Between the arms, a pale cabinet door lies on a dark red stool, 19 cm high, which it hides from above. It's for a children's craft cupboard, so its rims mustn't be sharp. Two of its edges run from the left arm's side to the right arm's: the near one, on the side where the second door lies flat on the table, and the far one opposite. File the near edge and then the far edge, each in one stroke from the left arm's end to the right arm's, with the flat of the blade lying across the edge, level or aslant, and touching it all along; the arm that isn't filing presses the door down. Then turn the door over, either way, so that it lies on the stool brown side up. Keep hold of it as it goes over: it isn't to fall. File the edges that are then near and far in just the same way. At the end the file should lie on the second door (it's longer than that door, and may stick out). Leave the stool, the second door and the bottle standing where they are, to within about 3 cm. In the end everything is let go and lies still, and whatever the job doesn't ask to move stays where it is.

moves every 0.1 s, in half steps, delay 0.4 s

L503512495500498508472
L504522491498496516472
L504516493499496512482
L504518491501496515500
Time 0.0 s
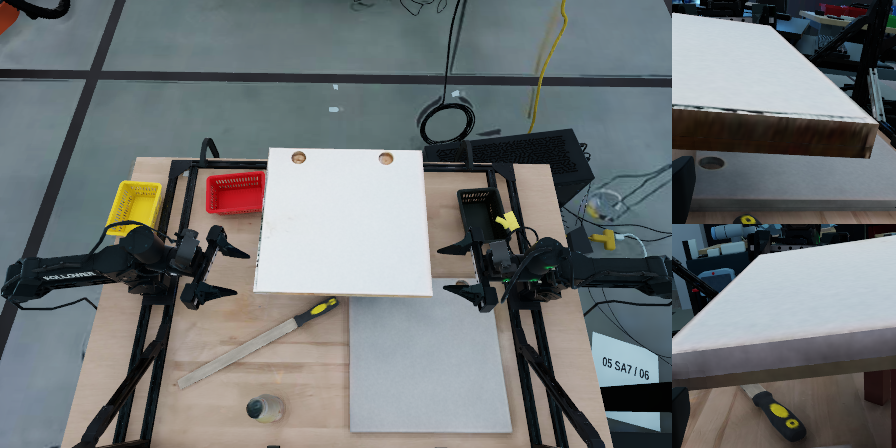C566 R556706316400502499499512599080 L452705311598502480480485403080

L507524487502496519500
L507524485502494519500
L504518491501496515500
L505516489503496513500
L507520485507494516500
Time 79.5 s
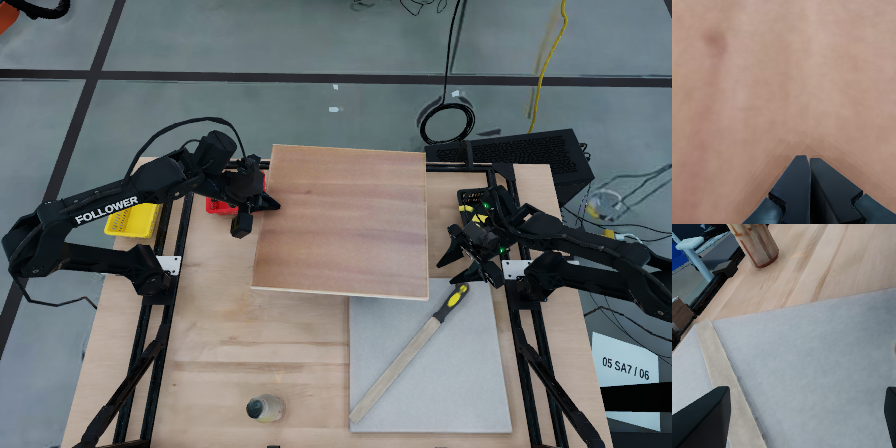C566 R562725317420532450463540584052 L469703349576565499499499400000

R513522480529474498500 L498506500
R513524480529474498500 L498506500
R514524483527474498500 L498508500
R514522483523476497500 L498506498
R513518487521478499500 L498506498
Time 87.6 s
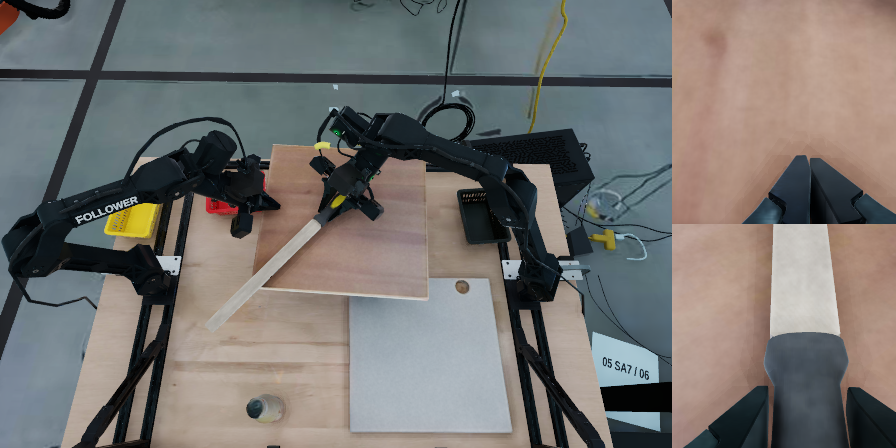C566 R493697341442564449427488567025 L469703349576565499499499400000

L498506500
L498508500
L498508500
L498508500
L498506500
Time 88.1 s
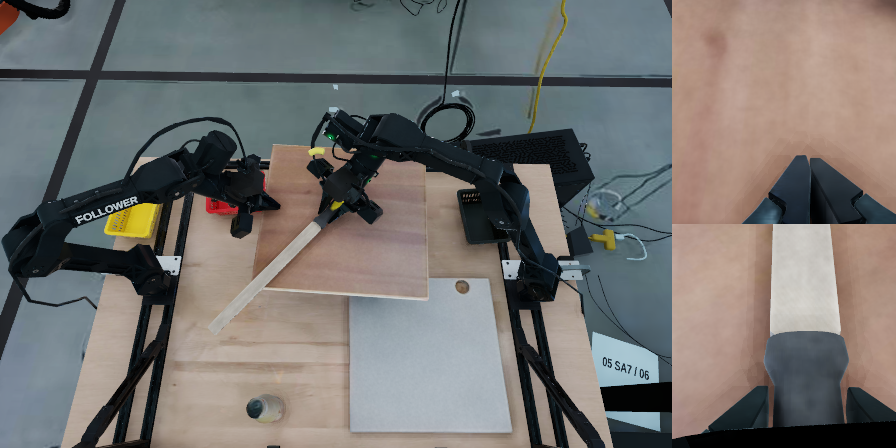C566 R493698341447571454427488567025 L469703349576565499499499400000

L498506500
L498506500
L498506500
L498510500
L498512500
L498512500
L498512498
L498510498
L497510497
L496510499
L498512500
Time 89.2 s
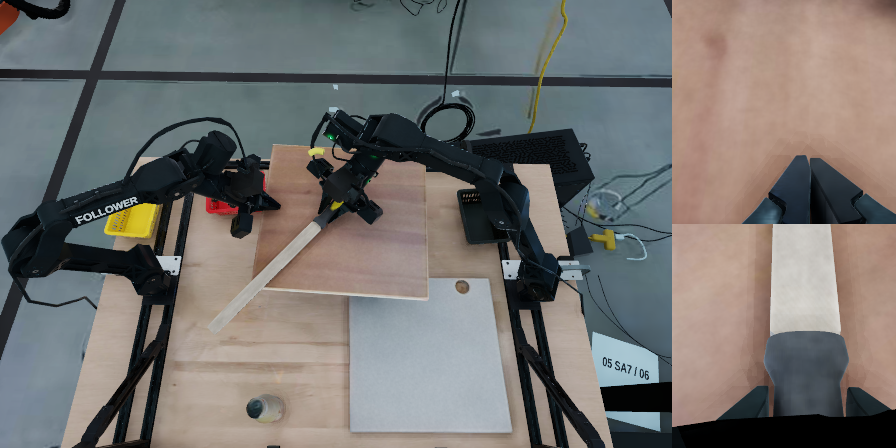C566 R493698341447571454427488567025 L469703349576565499499500400000

L498510500
L496510499
L497510497
L498508500
L498510500
R502500498502498498490 L498510500
R505500497 L497510497
R513500495505496497490 L497510497
R518502492505494495490 L496510499
R532500487506490493490 L498510500
R543500481506486493490 L498508500
R553500475508486493490 L498508500
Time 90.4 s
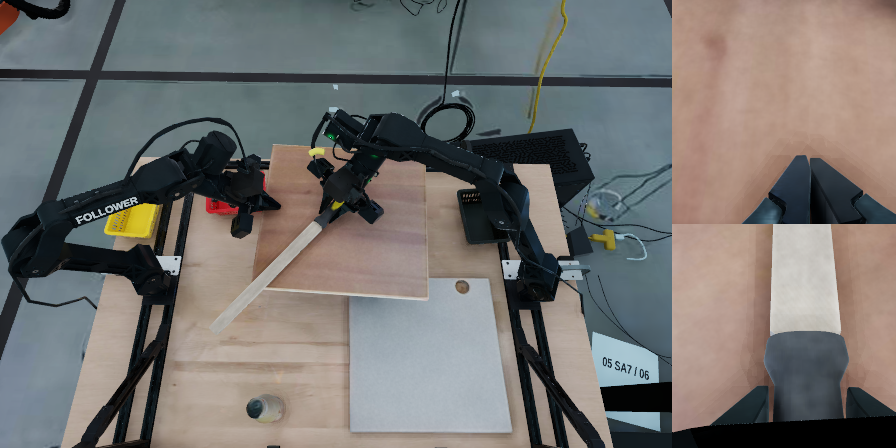C566 R494698341448572455426488566025 L469703349576564499499500400000

R555502473508486493490 L498510500
R558502472508488493490 L496510499
R560502470506490493490 L497510497
R564504469506490493490 L498510500
R566506470508490493490 L496510499
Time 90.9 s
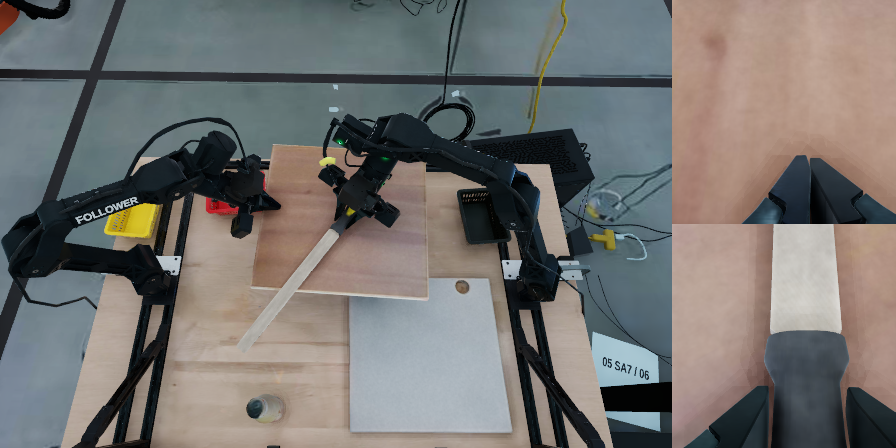C566 R505698336457577454419489557025 L469703349576565499499500400000

R569504468507492495490 L496510499
R569506468507494495490 L498508500
R543504481505496495490 L498510500
R543502481505496495490 L498508500
R555504475505496495490 L498508500
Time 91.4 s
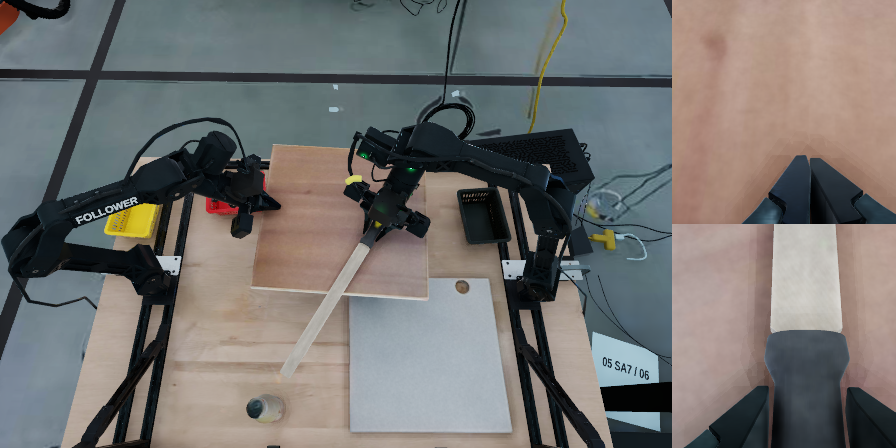C566 R521698328465582455413490549025 L469703349576564499499500400000

R546506479505496497490 L496510499
R545504481507498497490 L497510497
R559504476507498495490 L498512500
R548504480505498495490 L498510500
R549506480505498497490 L497510497
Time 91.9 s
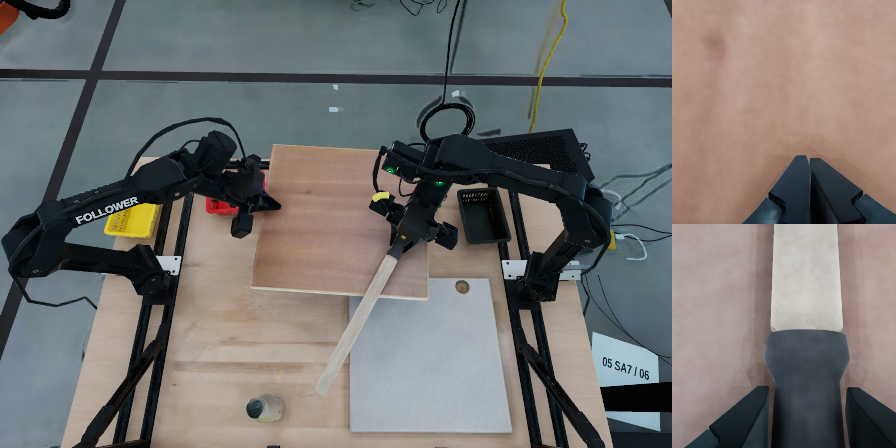C566 R534698322469585457411490545025 L469703349576565499499500400000

R560506479507500497490 L496510499
R552506479505500495490 L496510499
R536504486 L498508500
R534504487503500497490 L498510500
R529504490 L498510500
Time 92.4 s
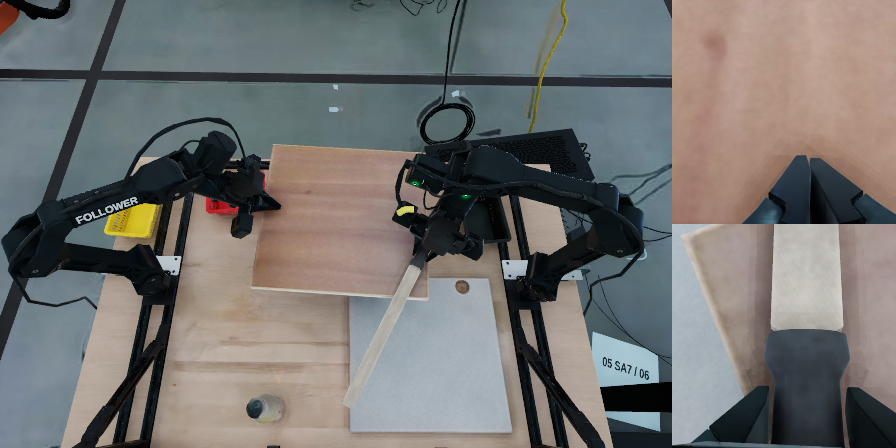C566 R547699317471588462410489543025 L469703349576564499499500400000

R520502494502500498490 L497510497
R509502496498498500490 L496510499
R504500499496498501490 L498508500
R502496500487498505490 L498510500
R500492498479496510490 L498508500
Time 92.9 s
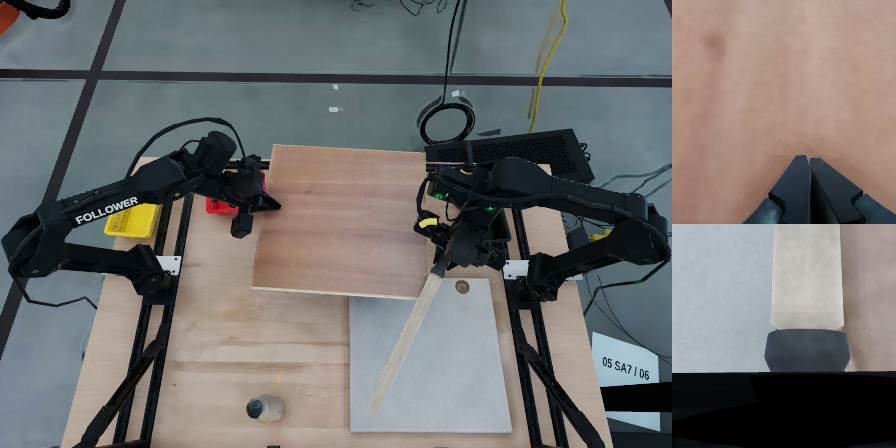C566 R554699314472589464410490543025 L469703348576564499499500400000

R500490498475496513490 L497510497
R501490496470496514490 L496510499
R501488496470496514490 L496510499
R498488498468496513490 L498508500
R498488498468496513490 L498510500
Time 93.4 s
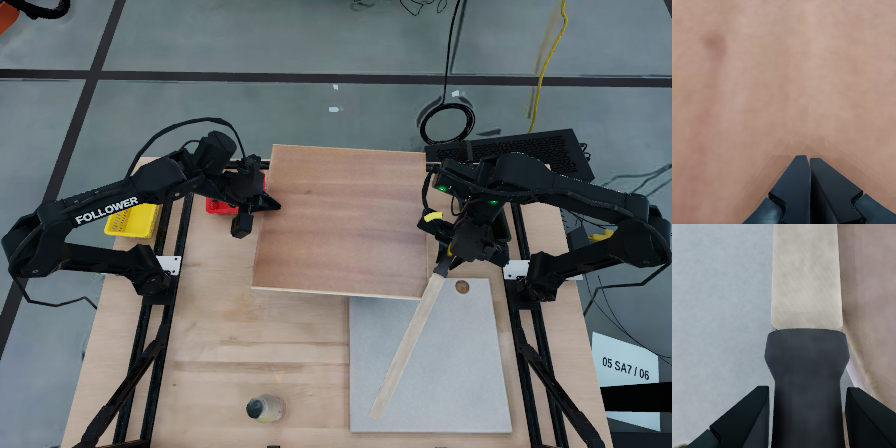C566 R555698314468582453410490543025 L469703348576565499499500400000

R500488498468496515490 L498510500
R499482494484508509490 L497510497
R500476492498522502490 L496510499
R500474490504532499490 L498508500
R500480492503536503490 L498510500
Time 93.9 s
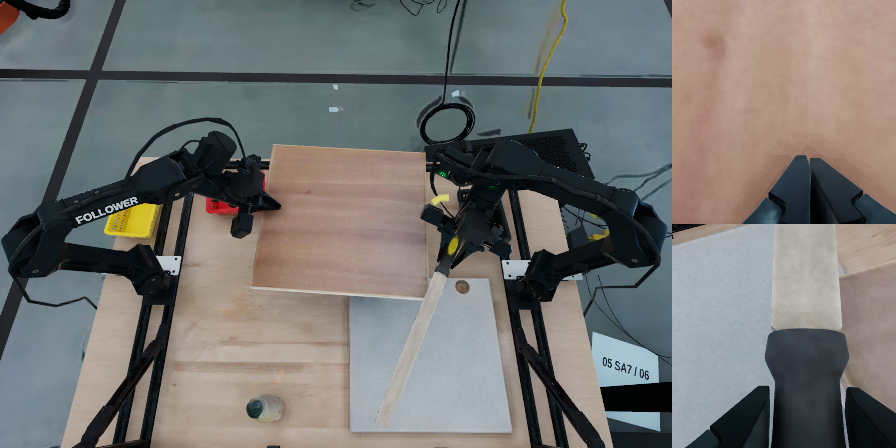C566 R555695314460562432410490543025 L469703348576565499499500400000

R502482490498538502490 L498510500
R502480492495538503490 L498508500
R506480493495538503490 L498508500
R507480495495538505490 L496510499
R508482500493538505490 L496510499
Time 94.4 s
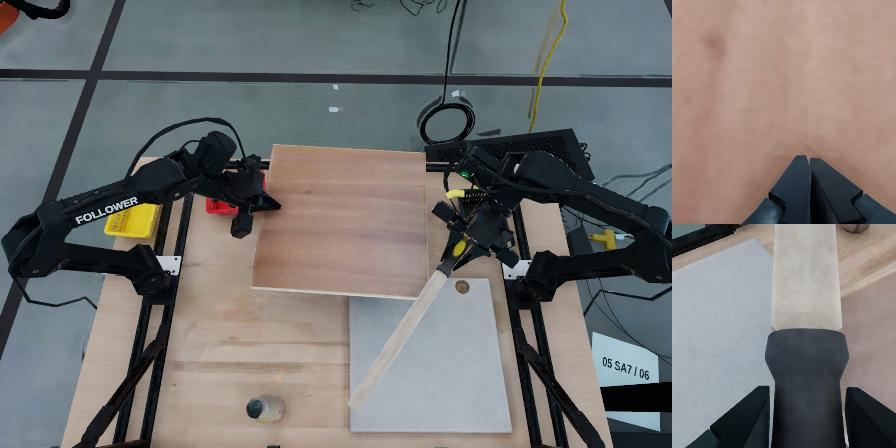C566 R555690312443561445425488565025 L469703348576564499499500400000

R510484502493538505490 L498510500
R511486507491538504490 L498510500
R510488510491538504490 L496510499
R507488516488536506490 L497510497
R506490518488536506490 L498510498
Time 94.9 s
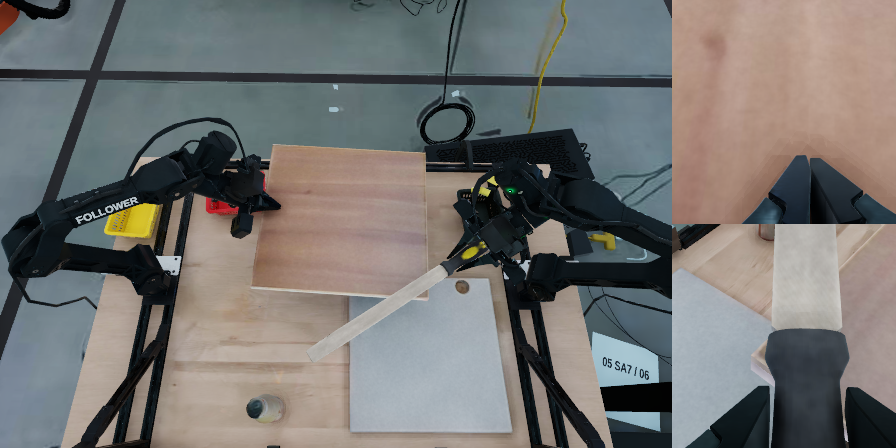C566 R557686311426557465451489586025 L469703348576565499499500400000

R505490522486536507490 L496510499
R503490523484536507490 L496510499
R500492527483536504490 L498510498
R498496526483536504490 L498508500
R493496529483536502490 L496510499
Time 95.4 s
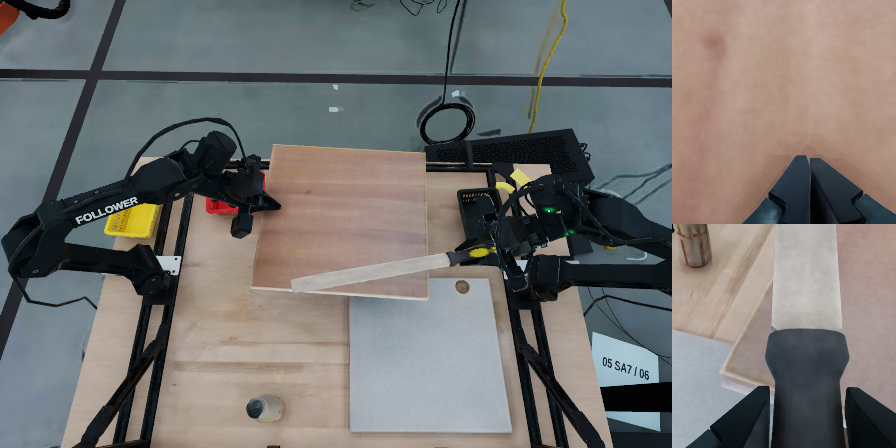C566 R559683315415552486481495598025 L469703348576564499499500400000

R490496528483534502490 L496510499
R483498531484536500490 L498510500
R478496532485536501490 L498510500
R470494532485538501490 L498510500
R464492533487538501490 L498508500
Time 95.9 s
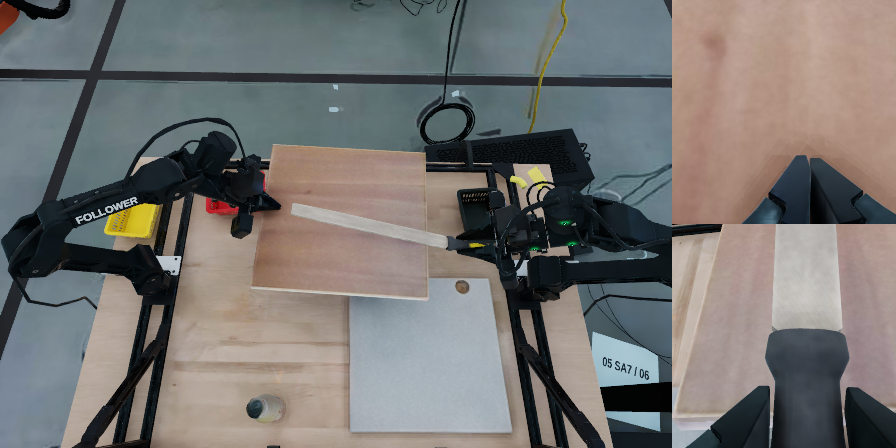C566 R558682321413548507512508599024 L469703348576565499499500400000

R452490532490538498490 L497510497
R444486532492538498490 L497510497
R436486529496536499490 L498508500
R433486526498532498490 L498510500
R440486519500526498490 L498508500
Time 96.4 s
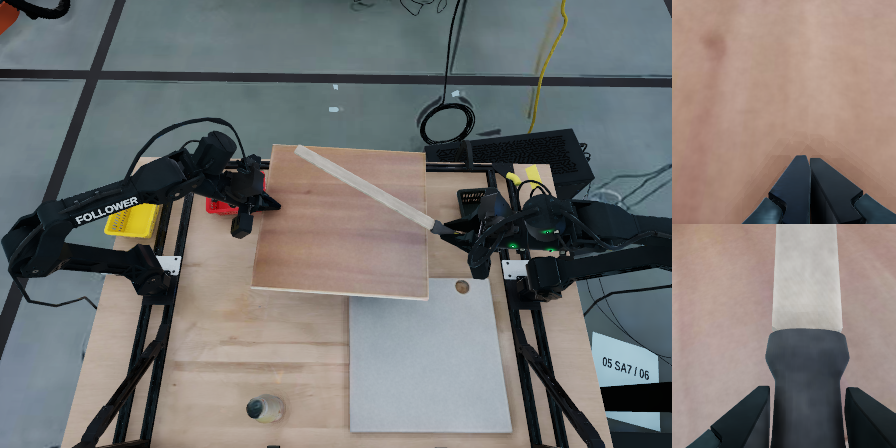C566 R550682329419551529542518589024 L469703348576564499499500400000

R439490517500522498490 L498508500
R433496514502522498490 L498510500
R428496513504522499490 L496510499
R429502513504522499490 L496510499
R429508513504520499490 L498510500
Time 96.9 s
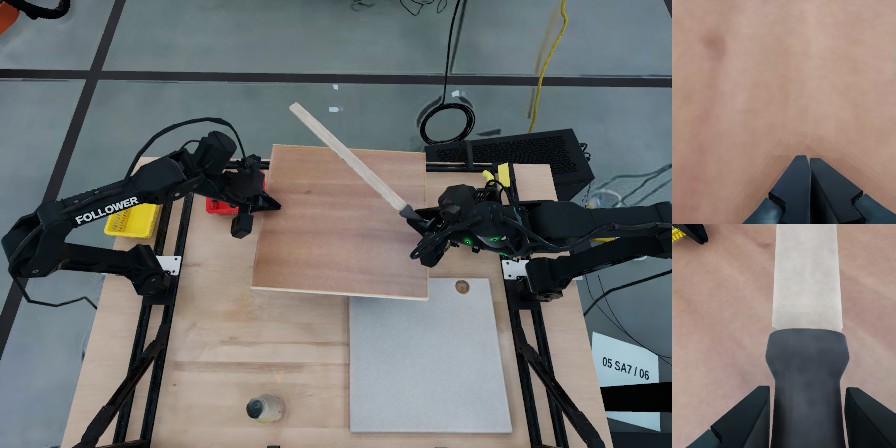C566 R535679334429552548564517575024 L469703348576565499499500400000

R430510511506518499490 L498510498
R431516507506516499490 L496510499
R433522508506516499490 L496510499
R435524508506516499490 L496510499
R462512506504510501490 L498510498
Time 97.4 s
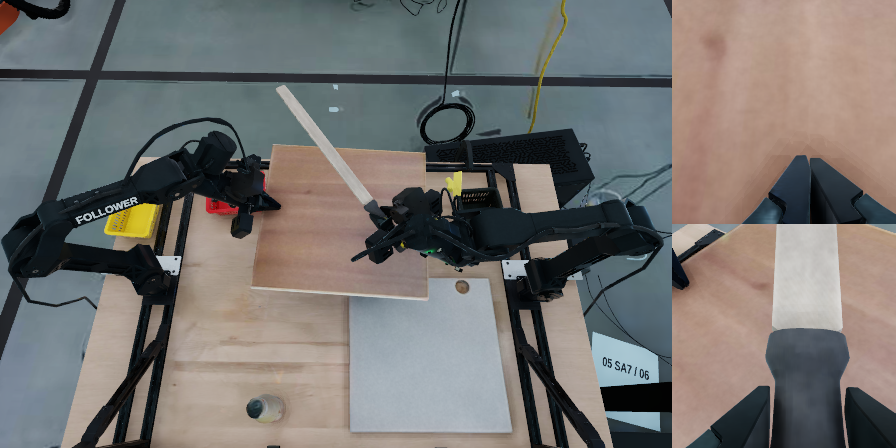C566 R517681337440551561576513564024 L469703348576565499499500400000

R471516502504508499490 L498510500
R470522504504508499490 L496510499
R469524501504508499490 L496510499
R475520503504506501490 L498508500
R479514501502506500490 L496510499
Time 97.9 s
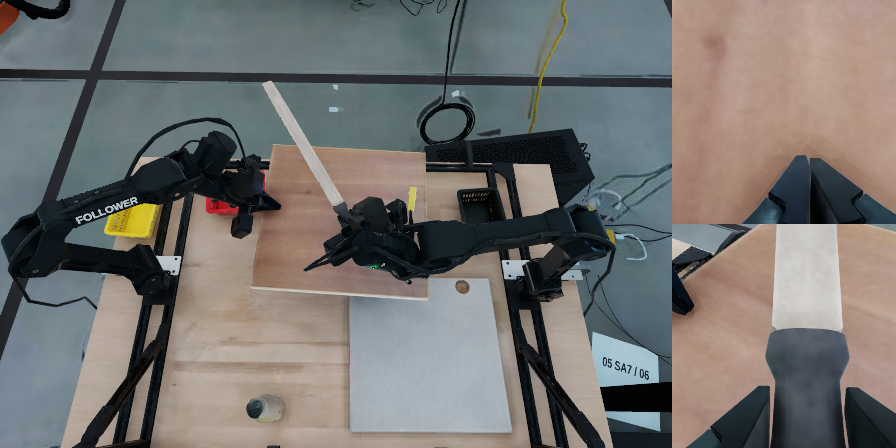C566 R504686338447549569582510556024 L469703348576565499499500400000

R485508501 L498510500
R494508501489500493490 L498510500
R500510500477496485490 L497510497
R502510500469496481490 L497510497
R500512500467496480490 L496510499
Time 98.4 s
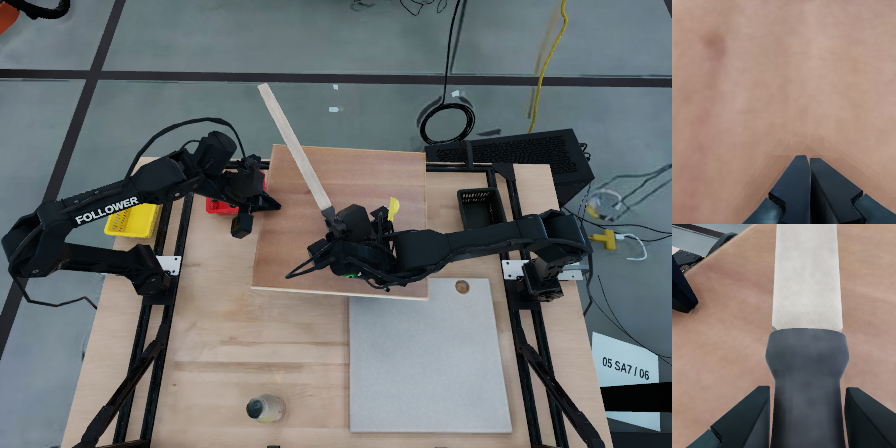C566 R498692338451547573585508552024 L469703348576565499499500400000

R500506498482498490490 L498510500
R500506498482498488490 L498510500
R500510498475496484490 L498508500
R500506500473496484490 L498508500
R502508500479496485490 L496510499
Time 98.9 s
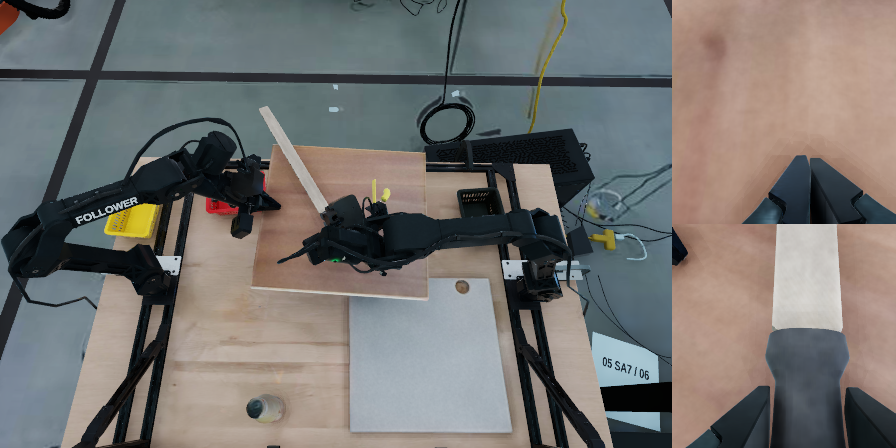C566 R498695338457569559585508552024 L469703348576564499499500400000

R500508498486498491490 L498510500
R500508498487498493490 L496510499
R500502500495500497490 L496510499
R500500500 L498510500
L498510500
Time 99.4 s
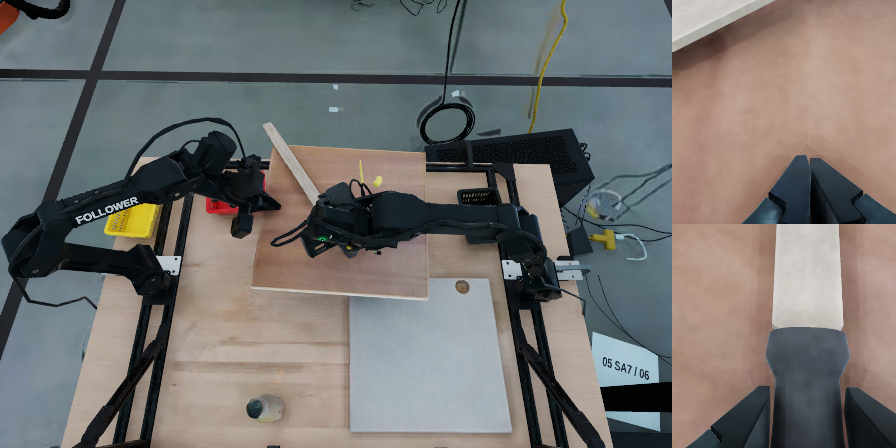C566 R498696338465582545585508552024 L469703348576565499499500400000

L498508498
L497510497
L498508500
L496510499
L496510499
